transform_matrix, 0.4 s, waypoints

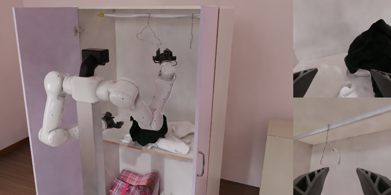R 624 -112 686, 74 46 49, 53 -85 0, 42. L 478 156 202, 99 -11 -12, -13 -98 -17, 78. Camera -1102 -877 944, 85 44 -29, 46 -89 0
right matrix: -0.417 0.528 0.740 0.624 -0.264 -0.849 0.457 -0.112 0.870 -0.005 0.494 0.686; gripper: 0.042
left matrix: 0.096 -0.134 0.986 0.478 -0.184 -0.976 -0.115 0.156 0.978 -0.171 -0.118 0.202; gripper: 0.078

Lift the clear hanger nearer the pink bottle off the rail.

right matrix: -0.417 0.538 0.733 0.627 -0.267 -0.843 0.466 -0.094 0.868 -0.001 0.496 0.689; gripper: 0.043
